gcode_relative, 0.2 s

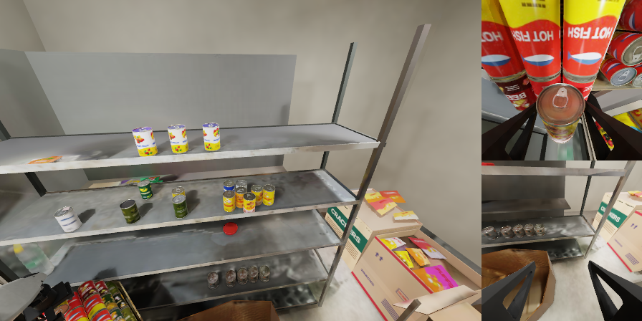R 438 -260 -422, 93 -1 -37, -1 -100 2, 89. L 465 790 -233, 15 19 -97, -81 59 -1, 74. Base. Camera 148 62 582, 89 1 -46, 1 -100 0

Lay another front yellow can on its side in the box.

T1 G91 G1 X0.0 Y0.0 Z0.0 A0.0 B0.0 C0.0 S89.3
T2 G91 G1 X-2.7 Y-5.1 Z14.7 A-0.4 B0.7 C-0.1 S75.8
